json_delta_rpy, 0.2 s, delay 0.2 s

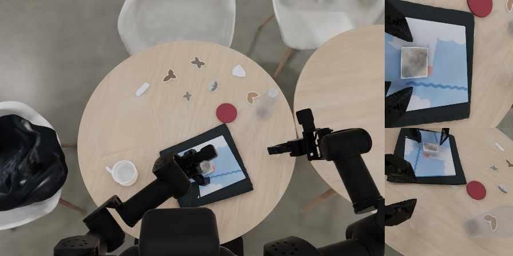R 422 -332 146, 17 50 -85, 33 -84 -43, 35. L 369 -72 43, 16 -38 -91, -91 -41 1, 87. Camera 75 -38 1427, 32 1 -95, 1 -100 -1

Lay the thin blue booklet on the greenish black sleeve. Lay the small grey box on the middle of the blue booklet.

{"right": {"grip": 0.38}, "left": {"position": {"x": 7.5, "y": 26.2, "z": 28.8}}}
